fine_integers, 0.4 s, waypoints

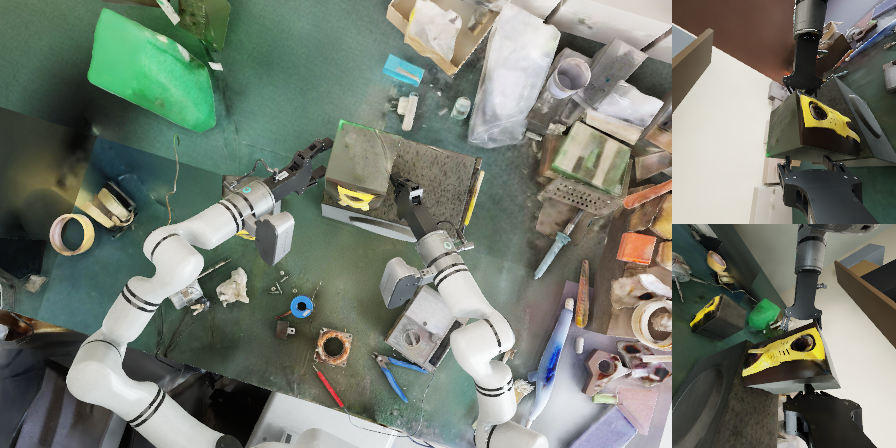R 566 168 390, 56 70 -44, 51 13 85, 0. L 539 297 388, 77 -39 -49, -58 -12 -81, 64. Camera 380 193 1592, 6 3 -100, 45 -90 0
56598,16760,38951,12020,22117,15500,0,53883,29685,38754,-16454,18088,-13289,6420

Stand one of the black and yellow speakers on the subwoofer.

55668,18673,39842,11824,22340,16229,0,53943,28090,39365,-16364,18279,-13803,6420
